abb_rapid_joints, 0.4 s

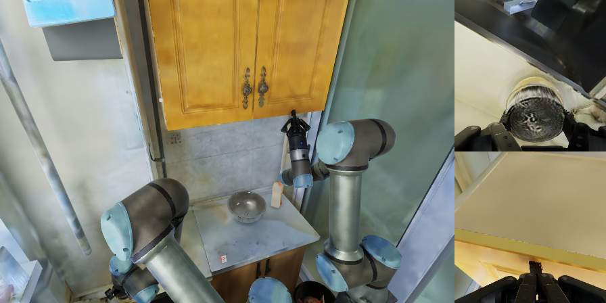R joints 84 -72 122 -278 -96 -6, 498 -160 732, 66 -18 73, 26 97 0, 0. L joints 127 -42 118 -188 -93 7, 408 669 62, 32 19 -93, -51 86 0, 65. Camera -269 436 1055, 82 -31 -49, -35 -94 0
T_ROB_R: MoveAbsJ [83.7,-72.0,122.1,-277.7,-96.5,-5.8], vmax, fine, tool0;
T_ROB_R: g_MoveTo 0.4;
T_ROB_L: MoveAbsJ [126.6,-42.2,117.7,-187.7,-92.9,6.9], vmax, fine, tool0;
T_ROB_L: g_MoveTo 64.6;

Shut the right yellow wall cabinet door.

T_ROB_R: MoveAbsJ [83.8,-72.0,122.0,-277.7,-96.6,-5.9], vmax, fine, tool0;
T_ROB_R: g_MoveTo 0.0;
T_ROB_L: MoveAbsJ [126.6,-41.4,117.4,-188.3,-92.9,6.8], vmax, fine, tool0;
T_ROB_L: g_MoveTo 24.4;
